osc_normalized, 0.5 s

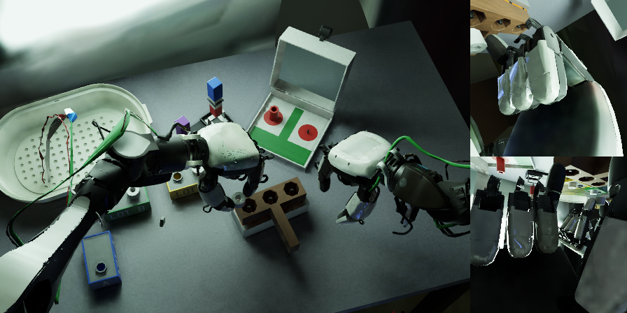R 331 -150 87, -5 73 -68, -100 -4 3, 49, tips 41 110 70, 45 36 76, 24 75 5, 38 73 -10, 51 70 -25. L 388 8 101, -67 -20 -71, 28 -96 0, 23, tips 35 -93 74, 37 -44 77, 22 -73 12, 37 -72 -1, 51 -71 -14. Camera -18 164 1008, 46 -17 -87, -35 -94 0

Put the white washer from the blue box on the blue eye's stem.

[0.000, 0.000, 0.000, 0.000, 0.000, 0.000, -0.12, 0.000, 0.000, 0.000, 0.000, 0.000, 0.000, 0.000, 0.000, 0.000, 0.000, 0.000, 0.000, 0.000, 0.000, 0.000, -0.008, -0.081, -0.050, 0.003, -0.004, -0.019, 0.89, 0.000, 0.000, 0.000, 0.000, 0.000, 0.000, 0.000, 0.000, 0.000, 0.000, 0.000, 0.000, 0.000, 0.000, 0.000]
